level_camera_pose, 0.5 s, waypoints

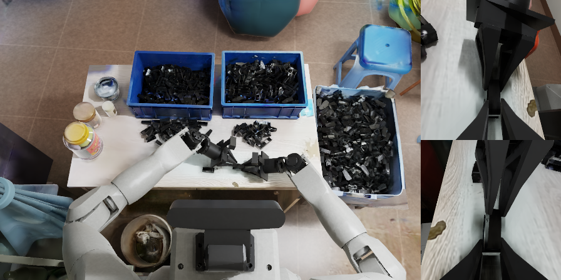R 112 1255 399, -86 51 10, 11 0 99, 19. L 71 1230 410, 78 58 -25, -9 -30 -95, 13. Camera 1268, -2 92 38, 100 2 0
R528814350414551510511500599019 L518807352578558475491470405013

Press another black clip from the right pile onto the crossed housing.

R528814350414551510512500599000 L517810351581557491489500401000
